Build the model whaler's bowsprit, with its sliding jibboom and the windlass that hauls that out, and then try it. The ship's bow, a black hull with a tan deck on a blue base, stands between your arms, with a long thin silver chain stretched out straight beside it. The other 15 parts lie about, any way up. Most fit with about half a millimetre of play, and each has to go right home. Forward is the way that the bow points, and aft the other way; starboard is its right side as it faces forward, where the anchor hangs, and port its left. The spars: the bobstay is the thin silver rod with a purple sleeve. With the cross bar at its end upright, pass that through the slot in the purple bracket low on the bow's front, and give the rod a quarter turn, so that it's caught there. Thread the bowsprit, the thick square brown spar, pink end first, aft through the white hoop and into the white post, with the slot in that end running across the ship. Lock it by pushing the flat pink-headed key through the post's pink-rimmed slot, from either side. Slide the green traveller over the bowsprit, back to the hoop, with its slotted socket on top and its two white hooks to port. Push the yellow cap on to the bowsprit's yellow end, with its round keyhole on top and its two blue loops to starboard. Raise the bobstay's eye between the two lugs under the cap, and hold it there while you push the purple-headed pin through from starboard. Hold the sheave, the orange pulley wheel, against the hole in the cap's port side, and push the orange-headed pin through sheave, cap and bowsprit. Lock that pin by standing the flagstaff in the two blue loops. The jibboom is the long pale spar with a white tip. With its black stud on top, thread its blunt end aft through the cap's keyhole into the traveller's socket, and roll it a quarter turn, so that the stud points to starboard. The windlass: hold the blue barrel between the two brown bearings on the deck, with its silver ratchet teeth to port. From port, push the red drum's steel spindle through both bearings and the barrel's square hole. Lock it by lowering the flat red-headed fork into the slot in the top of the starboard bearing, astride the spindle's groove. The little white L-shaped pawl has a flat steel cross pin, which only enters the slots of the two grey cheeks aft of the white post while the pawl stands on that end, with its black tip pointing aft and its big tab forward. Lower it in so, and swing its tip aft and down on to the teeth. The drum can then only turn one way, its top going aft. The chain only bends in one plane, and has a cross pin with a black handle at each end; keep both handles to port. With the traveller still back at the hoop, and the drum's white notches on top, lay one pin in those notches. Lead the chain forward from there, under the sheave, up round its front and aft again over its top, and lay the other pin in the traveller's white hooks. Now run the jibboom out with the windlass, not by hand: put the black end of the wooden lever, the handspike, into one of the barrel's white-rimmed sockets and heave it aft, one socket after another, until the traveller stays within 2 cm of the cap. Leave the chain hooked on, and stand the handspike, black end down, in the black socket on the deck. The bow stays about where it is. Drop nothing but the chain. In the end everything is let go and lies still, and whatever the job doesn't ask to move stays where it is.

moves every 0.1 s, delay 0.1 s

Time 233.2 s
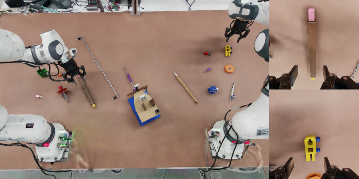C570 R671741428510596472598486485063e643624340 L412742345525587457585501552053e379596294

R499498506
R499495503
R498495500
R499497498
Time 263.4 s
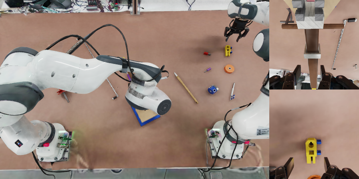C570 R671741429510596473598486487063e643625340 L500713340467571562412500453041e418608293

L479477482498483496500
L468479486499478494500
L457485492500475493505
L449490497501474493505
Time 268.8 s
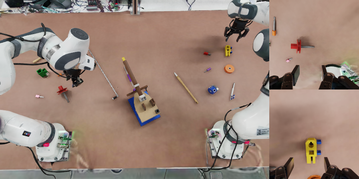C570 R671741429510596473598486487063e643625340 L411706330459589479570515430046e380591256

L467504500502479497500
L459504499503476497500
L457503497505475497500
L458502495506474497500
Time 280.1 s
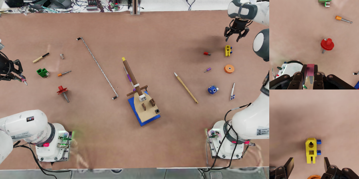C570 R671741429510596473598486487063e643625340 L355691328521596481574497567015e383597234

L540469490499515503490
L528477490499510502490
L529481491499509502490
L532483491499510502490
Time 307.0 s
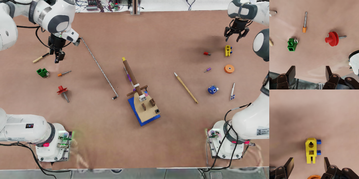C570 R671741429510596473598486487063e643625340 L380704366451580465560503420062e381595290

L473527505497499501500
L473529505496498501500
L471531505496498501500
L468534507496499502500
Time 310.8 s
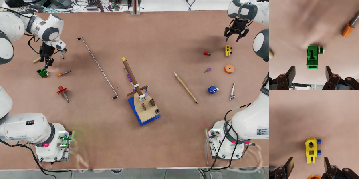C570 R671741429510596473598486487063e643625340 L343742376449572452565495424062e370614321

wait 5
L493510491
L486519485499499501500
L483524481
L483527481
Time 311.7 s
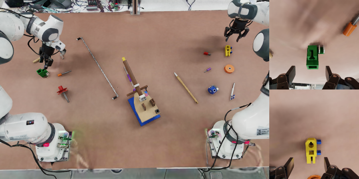C570 R671741429510596473598486487063e643625340 L340745374449571451565494424062e369615322

L485524483
L487519486
L492511490503499501500
L493509491503499502500
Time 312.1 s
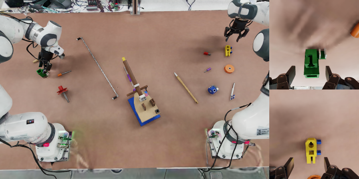C570 R671741429510596473598486487063e643625340 L336751370450570450565493425062e367616323

L494507492503499502500
L494508492502499502500
L495507492
L494507492
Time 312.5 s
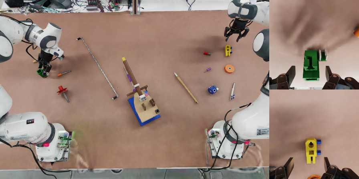C570 R671741429510596473598486487063e643625340 L335753369449570450565493424062e366616323

L493508492503499501500
L493508493503498501500
L494508492502498501500
L495506493
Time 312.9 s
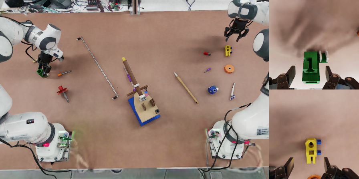C570 R671741429510596473598486487063e643625340 L334754368449570450565493424062e366617323

L497504495
L498503496
L498503497503499501500
L498502497
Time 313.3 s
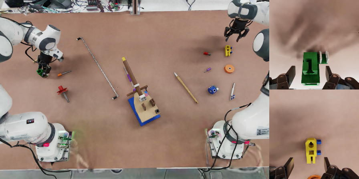C570 R671741429510596473598486487063e643625340 L333755367450571450566493425062e365617324

L499500497
L500498498
L501496499
L501495500
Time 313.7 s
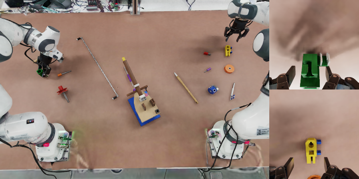C570 R671741429510596473598486487063e643625340 L333757366450571451566495425062e365617323

L501495500
L500495500
L499496499
L499497499
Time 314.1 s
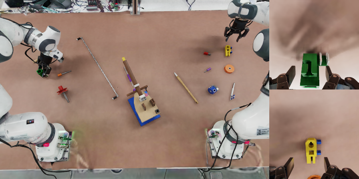C570 R671741429510596473598486487063e643625340 L333756366449571451566495425062e366617323

hold
hold
hold
hold
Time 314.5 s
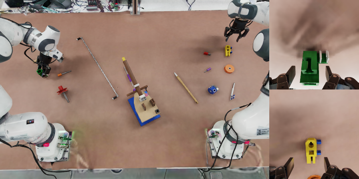C570 R671741429510596473598486487063e643625340 L333755366449571451566496425062e366616323

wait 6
L500501500499500500460
L500501500499500500460
L500501500499500500460
L500501500499500500460
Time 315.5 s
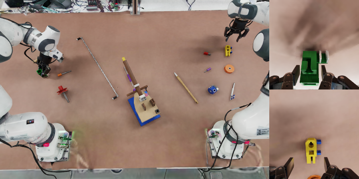C570 R671741429510596473598486487063e643625340 L333755366449571451566496425039e366616323

L500501500499500500468
L500501500499500500468
L500501500499500500468
hold
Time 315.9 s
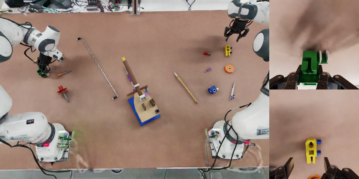C570 R671741429510596473598486487063e643625340 L333755366449571451566496425032e366616323

hold
hold
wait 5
L501501501
L501502501
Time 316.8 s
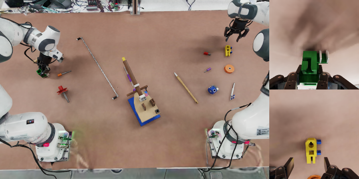C570 R671741429510596473598486487063e643625340 L333755366449570451566495425032e366616323

L501502501
L501502501
L501502501
L501502501
L501502501
L501502501
L501502501
L502484501501501498490
L502467501500502497490
L508444503500508492490
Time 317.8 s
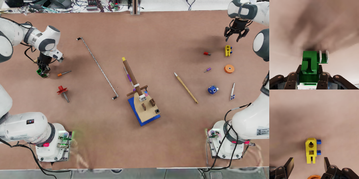C570 R671741429510596473598486487063e643625340 L333755366449570451565494425032e366616322

L514423501499512487490
L512430496499509489490
L515423491499511488490
L520423487498513486490
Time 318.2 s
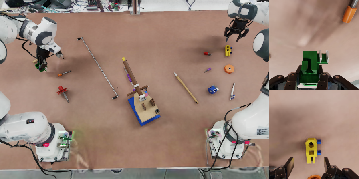C570 R671741429510596473598486487063e643625340 L336741372452575455556487418032e368609315

L527421487497515484490
L531418489497517483490
L537419490498517483490
L542423490498518482490
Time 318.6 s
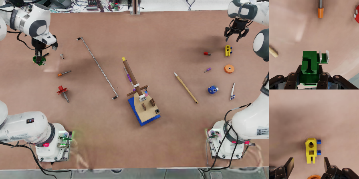C570 R671741429510596473598486487063e643625340 L347719374459583461535475410032e372600301

L549431491498518482490
L554437494497518482490
L553451495498515485490
L550463497498513487490
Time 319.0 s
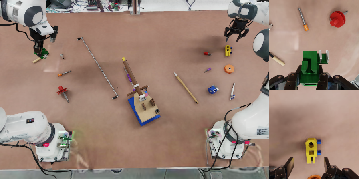C570 R671741429510596473598486487063e643625340 L360703375468588466515469406032e375595291

L547472497498512488490
L534480495498508491490
L534484495498508491490
L537486495498509490490
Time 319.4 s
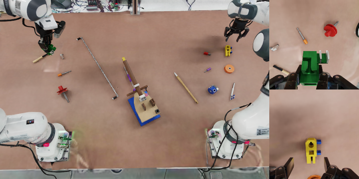C570 R671741429510596473598486487063e643625340 L374698377474591468499467406032e378594288

L543487497497510489490
L535488496498508491490
L537491498498508491490
L540493499497509490490
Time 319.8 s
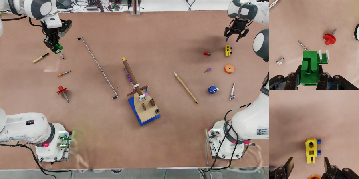C570 R671741429510596473598486487063e643625340 L386696378480593470486467407032e379594289

L545495501497510489490
L537496501497508491490
L538497501497508491490
L540497501497508490490
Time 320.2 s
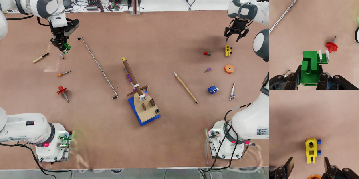C570 R671741429510596473598486487063e643625340 L398696379485594470474467409032e380595291

L545497502497510488490
L537496502498508491490
L538497503499508490490
L542498503498509489490
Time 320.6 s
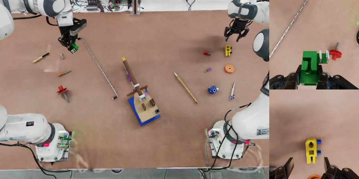C570 R671741429510596473598486487063e643625340 L409697380491594468462467413032e381596294

L547499504498510488490
L538499504499508490490
L540500504499508490490
L542501505499508489490
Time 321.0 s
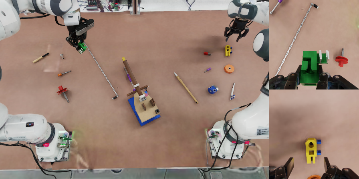C570 R671741429510596473598486487063e643625340 L421699381497594467451470418032e382598298

L547501505499510488490
L538499504499507490490
L540500504499508490490
L542501505499509489490
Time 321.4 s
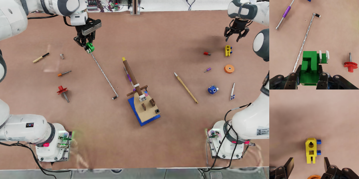C570 R671741429510596473598486487063e643625340 L433701383503594466441474424032e383601303

L548502505499510488490
L540500504499507490490
L541501504498508489490
L543501505498509488490
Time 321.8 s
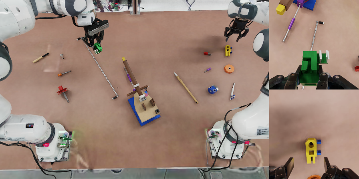C570 R671741429510596473598486487063e643625340 L446703384509593464430479431032e384605309

L548501506498510487490
L540500505499507490490
L543500504499508490490
L545500504498509489490
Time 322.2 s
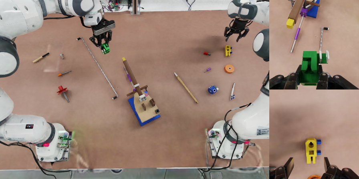C570 R671741429510596473598486487063e643625340 L456705385513591461423485438032e386609315

L547500504498509488490
L541499504498507489490
L535499499498507490490
L529498494499506491490
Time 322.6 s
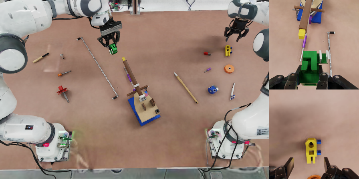C570 R671741429510596473598486487063e643625340 L468709386518589458416492446032e389615321

L525496491499505492490
L522494490499504493490
L518493491500504494490
L515493492500502495490
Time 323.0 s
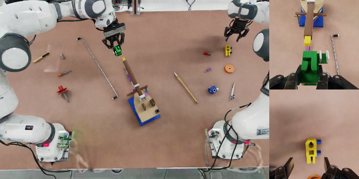C570 R671741429510596473598486487063e643625340 L474710384521587456413496451032e390617323

L512494492500501496490
L510494490500500497490
L509495489
L509496488
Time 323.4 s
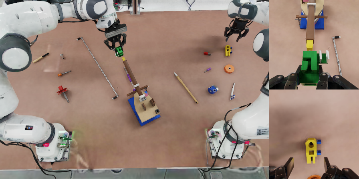C570 R671741429510596473598486487063e643625340 L476710383522587455412498453032e390617323

L507495489
L505495491
L503493493
L502493494
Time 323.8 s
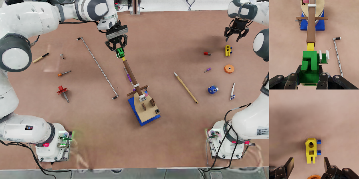C570 R671741429510596473598486487063e643625340 L477711382522586455412498453032e390617323

L502493494
L502493494
L501493495
L498493496
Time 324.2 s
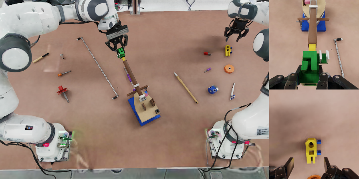C570 R671741429510596473598486487063e643625340 L479711381524586455412499452032e391617323

L496494497
L496496498
L496498499
L497500500
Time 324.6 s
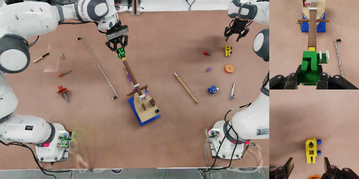C570 R671741429510596473598486487063e643625340 L479709380524586455412499452032e390616321

L498501501
L500502501
hold
L502501501
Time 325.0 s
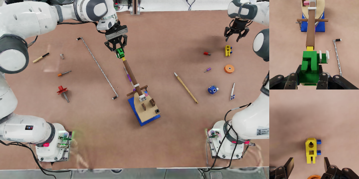C570 R671741429510596473598486487063e643625340 L478709380524586456412499452032e390615321

L502500501
L502500501
L502500501
L502500501
L502500501
L504501498
L506502494499501499490
L506502494
L506504492
L506505492
L506505491
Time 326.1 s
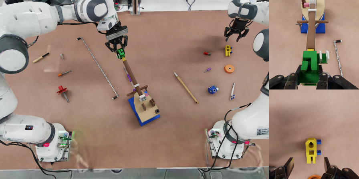C570 R671741429510596473598486487063e643625340 L479709379524586455412500453032e390615321

L506505490
L506504490
L505503492
L503502494
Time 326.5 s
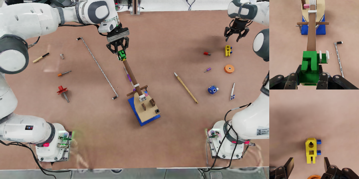C570 R671741429510596473598486487063e643625340 L480710377524586454412500453032e390615321

L501501496
L500501497
L500500497
L500500497
L500500497
L500500498
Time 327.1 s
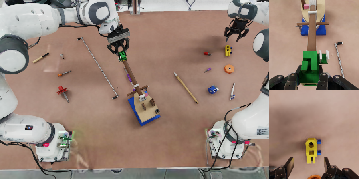C570 R671741429510596473598486487063e643625340 L481711376524586454412500453032e390615321

L499499498
L499498499
L499498500
hold
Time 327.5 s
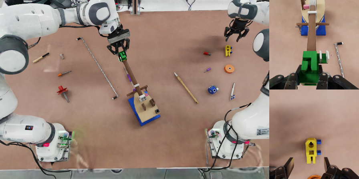C570 R671741429510596473598486487063e643625340 L481711375524586454412500453032e391615320

hold
hold
hold
hold
